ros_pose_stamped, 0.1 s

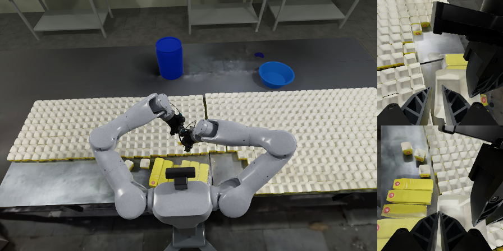R 340 5 329, 23 51 -83, 96 -25 11, 0. L 392 -5 330, -23 -49 -84, -96 26 11, 14. Camera -189 -34 1304, 55 0 -84, -4 -100 -2
right_pose: {position: {x: 0.3404, y: 0.0049, z: 0.3288}, orientation: {x: -0.746, y: -0.598, z: -0.262, w: 0.134}}
right_gripper: {position: 0.0000}
left_pose: {position: {x: 0.3920, y: -0.0055, z: 0.3299}, orientation: {x: 0.597, y: -0.751, z: 0.126, w: 0.253}}
left_gripper: {position: 0.0143}

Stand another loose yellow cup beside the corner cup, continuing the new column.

right_pose: {position: {x: 0.3405, y: 0.0049, z: 0.3289}, orientation: {x: -0.746, y: -0.598, z: -0.262, w: 0.134}}
left_pose: {position: {x: 0.3927, y: -0.0034, z: 0.3343}, orientation: {x: 0.597, y: -0.751, z: 0.126, w: 0.253}}
left_gripper: {position: 0.0150}
